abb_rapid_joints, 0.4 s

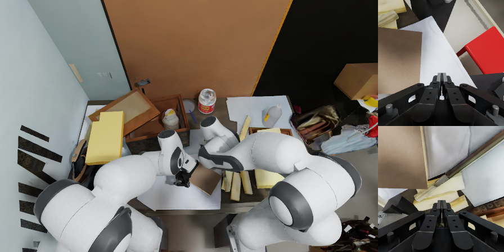R joints 33 -12 -8 -157 -16 122 -63, 282 -165 132, -25 -33 -91, 81 -59 -1, 1. L joints -33 -20 -2 -167 -33 131 70, 194 33 131, -37 -24 -90, -80 58 17, 2. Camera -95 49 1165, 51 -3 -86, -4 -100 1
T_ROB_R: MoveAbsJ [32.8,-12.0,-8.4,-156.7,-15.5,122.3,-63.0], vmax, fine, tool0;
T_ROB_R: g_MoveTo 1.3;
T_ROB_L: MoveAbsJ [-32.8,-19.7,-1.7,-166.6,-33.2,131.2,70.3], vmax, fine, tool0;
T_ROB_L: g_MoveTo 1.6;

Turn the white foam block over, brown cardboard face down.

T_ROB_R: MoveAbsJ [32.7,-1.3,-8.6,-157.0,-16.5,133.2,-61.3], vmax, fine, tool0;
T_ROB_R: g_MoveTo 0.4;
T_ROB_L: MoveAbsJ [-35.3,-6.0,-1.4,-165.3,-42.1,142.1,79.2], vmax, fine, tool0;
T_ROB_L: g_MoveTo 0.1;
